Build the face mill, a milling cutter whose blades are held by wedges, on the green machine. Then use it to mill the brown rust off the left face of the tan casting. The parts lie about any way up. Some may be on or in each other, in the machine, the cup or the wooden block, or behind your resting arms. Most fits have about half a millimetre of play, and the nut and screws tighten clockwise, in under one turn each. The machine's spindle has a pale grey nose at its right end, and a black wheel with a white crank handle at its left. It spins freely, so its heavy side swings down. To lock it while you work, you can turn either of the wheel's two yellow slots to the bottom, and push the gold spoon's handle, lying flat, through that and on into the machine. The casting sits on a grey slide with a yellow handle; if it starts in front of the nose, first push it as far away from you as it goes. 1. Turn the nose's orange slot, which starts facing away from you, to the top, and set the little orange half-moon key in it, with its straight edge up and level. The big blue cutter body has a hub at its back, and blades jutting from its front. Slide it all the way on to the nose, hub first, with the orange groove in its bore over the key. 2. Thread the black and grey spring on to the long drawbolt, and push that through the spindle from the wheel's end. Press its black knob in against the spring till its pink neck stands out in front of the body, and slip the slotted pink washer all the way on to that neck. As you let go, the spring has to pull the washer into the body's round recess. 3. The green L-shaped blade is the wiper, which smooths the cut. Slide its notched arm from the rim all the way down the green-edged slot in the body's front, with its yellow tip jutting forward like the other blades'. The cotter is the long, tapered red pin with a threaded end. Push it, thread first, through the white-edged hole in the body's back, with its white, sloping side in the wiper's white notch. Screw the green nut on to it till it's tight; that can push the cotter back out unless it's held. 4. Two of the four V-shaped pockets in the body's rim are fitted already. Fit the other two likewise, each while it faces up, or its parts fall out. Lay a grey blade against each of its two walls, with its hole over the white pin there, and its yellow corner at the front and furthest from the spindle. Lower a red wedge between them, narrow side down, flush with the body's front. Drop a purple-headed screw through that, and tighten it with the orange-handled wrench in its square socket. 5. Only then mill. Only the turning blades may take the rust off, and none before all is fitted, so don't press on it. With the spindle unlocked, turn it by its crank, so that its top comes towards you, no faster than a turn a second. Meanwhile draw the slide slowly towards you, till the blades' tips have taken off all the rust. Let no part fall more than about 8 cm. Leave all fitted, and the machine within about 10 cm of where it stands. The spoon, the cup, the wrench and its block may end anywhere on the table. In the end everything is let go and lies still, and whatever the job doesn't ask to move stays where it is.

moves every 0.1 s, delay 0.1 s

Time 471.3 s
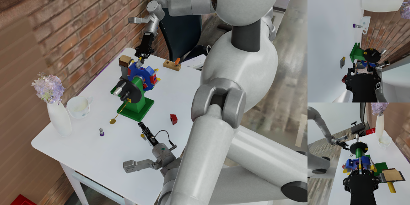C547 R484693492474548416415531544007e578643534 L487722421455524586469406511048e513653306

R495502501499500496494e488493499
R495502501499500497494e489492499
R495502503499500497494
R496501502
R497502501500500498494
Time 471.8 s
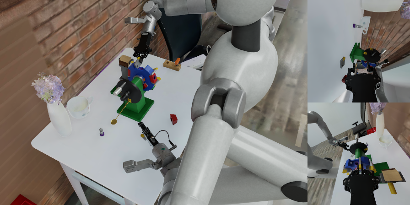C547 R482694492477547415417536543007e574642534 L487722421455524586469406511048e513653306

hold
hold
hold
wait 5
R500501500500500499518
R500501500500500499518
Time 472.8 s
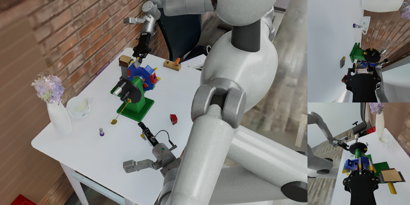C547 R482694493477547415418537543008e573642533 L487722421455524586469406511048e513653306

R500501500500500500514
hold
hold
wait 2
R501498503
R502497505
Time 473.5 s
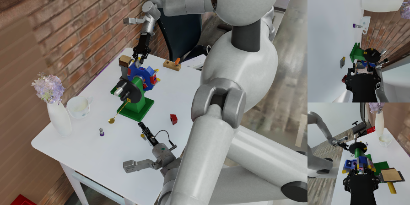C547 R482694493478547415418538542023e573641533 L487722421455524586469406511048e513653306

R501496507
R501496508
R501496508
R501496508
R501496507
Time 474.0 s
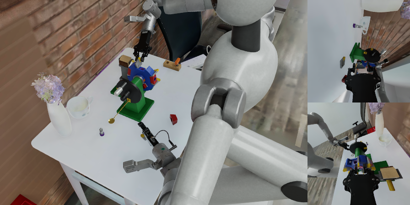C547 R483693495478547415418538542023e572638534 L487722421455524586469406511048e513653306

R500498504
R499498502
hold
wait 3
L499499501499504503500
L499498502498508506500
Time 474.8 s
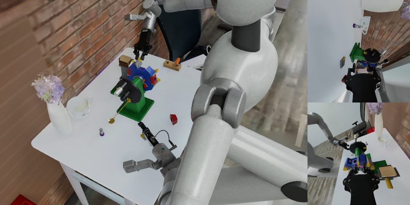C547 R483692496477548415418538543023e572636534 L488721422457524587471405511048e512652306

L495498502496511509508
L493499503495513510508
L491498503495514511505
L491498503494514512500
L491498502494514512500
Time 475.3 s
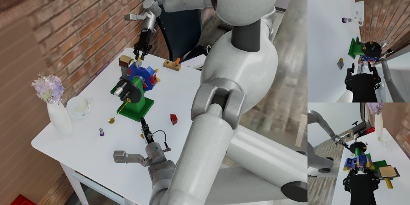C547 R483692496477547415418538543023e572636534 L487719425476524594492403523055e509648306

L491497503495514512500
L490498502495514512500
L490498503495514511500
L490498502495514511500
L491498503495514512500
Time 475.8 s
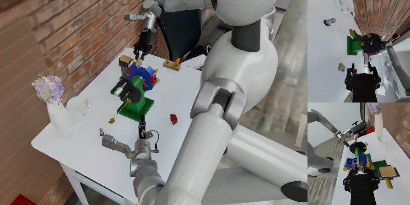C547 R483692496477547415418538543023e572636534 L485717427498529596519406529055e506646307

L491499502495514512500
L491498503495514512500
L492498503496513512500
L492498504496513511500
L493499503495514511500
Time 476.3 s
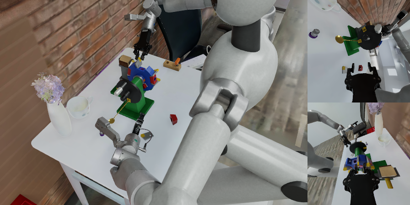C547 R483692496477547415418538543023e572636534 L484717428514538591543414529055e503647309

L493498504496514511500
L494499504496514511500
L494500503496514511500
L494499503496514511500
L495500503496513511500
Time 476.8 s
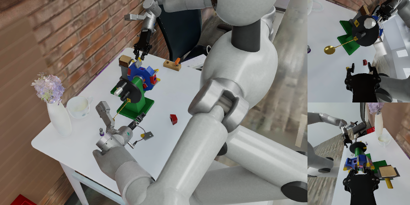C547 R483692496477547415418538543023e572636534 L484717429530550581566428520055e499650313

L496501504496513511500
L498502503496514511500
L498502503496514511500
L498503502495514510500
L499503502495514510500
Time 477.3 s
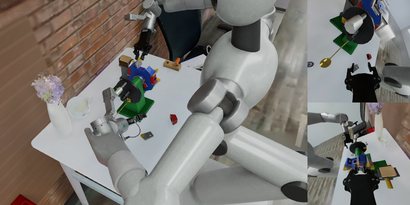C547 R483692496477547415418538543023e572636534 L484718430539564566584446503055e493653320

L499503502496514511500
L500504502496515511500
L501504502495515510500
L501504502495514510500
L501504501496514511500
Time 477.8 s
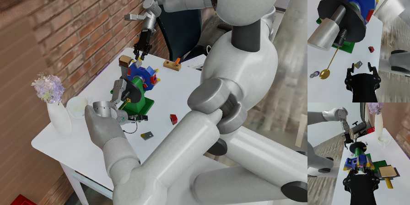C547 R483692496477547415418538543023e572636534 L484720430541576550591461484055e487653326

L504505501496515511500
L506504502496516510500
L506504501496515510500
L506505501496515511500
L507506501495516510500
